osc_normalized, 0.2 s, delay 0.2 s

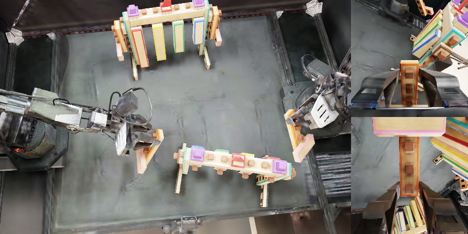R -72 -302 219, 12 51 -85, -55 75 37, 31. L -77 68 187, -15 -87 -47, -90 -7 42, 31. Camera -273 25 910, 32 -2 -95, -11 -99 -1

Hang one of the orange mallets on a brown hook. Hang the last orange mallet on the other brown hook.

[-0.241, -0.067, -0.014, 0.217, -0.301, 0.178, 1.00, -0.085, -0.021, 0.037, -0.274, -0.177, -0.070, 1.00]
